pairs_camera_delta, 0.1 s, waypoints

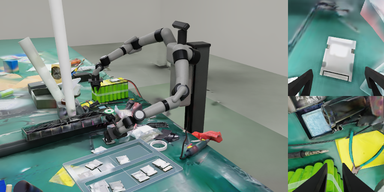R -353 -31 2124, -3 94 35, -98 4 -19, 22. L -184 240 1650, -44 50 75, 77 -23 60, 78. Camera 828, 0 -94 -34

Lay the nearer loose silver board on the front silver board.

R: position x=+1 y=-1 z=+0 rotation rx=+0.0 ry=-0.1 rz=+0.0 grip=+2 | L: position x=-10 y=+6 z=+13 rotation rx=+0.0 ry=+0.1 rz=+0.5 grip=-1
